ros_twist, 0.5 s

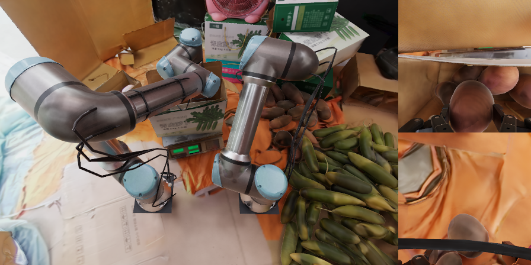R 679 -262 86, -11 18 -98, 86 51 0, 87. L 434 36 341, 1 -5 -100, -19 98 -5, 63. Camera -198 5 1128, 47 3 -88, 1 -100 -2

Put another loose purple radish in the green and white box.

right_twist: {linear: {x: 0.000, y: 0.000, z: 0.000}, angular: {x: 0.00, y: 0.00, z: 0.00}}
right_gripper: {position: 0.088}
left_twist: {linear: {x: 0.001, y: -0.001, z: 0.001}, angular: {x: 0.00, y: -0.01, z: 0.00}}
left_gripper: {position: 0.023}
